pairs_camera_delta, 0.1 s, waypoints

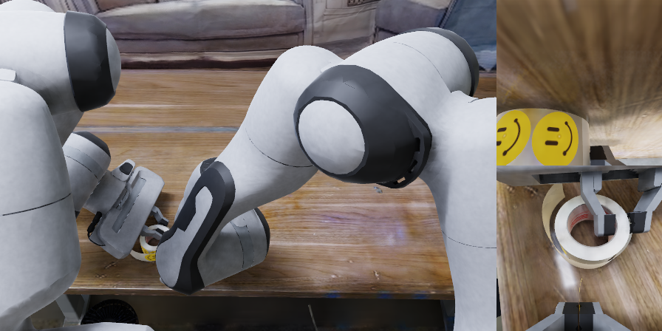R -125 173 968, -30 58 76, 33 -68 65, 1. L -184 131 1010, 78 55 28, 25 -70 67, 15. Camera 846, 0 -69 -72

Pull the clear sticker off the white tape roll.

R: position x=+8 y=-2 z=-6 rotation rx=-0.4 ry=+0.5 rz=-0.7 grip=-1 | L: position x=+0 y=+1 z=+1 rotation rx=-0.3 ry=+0.2 rz=+0.5 grip=-4
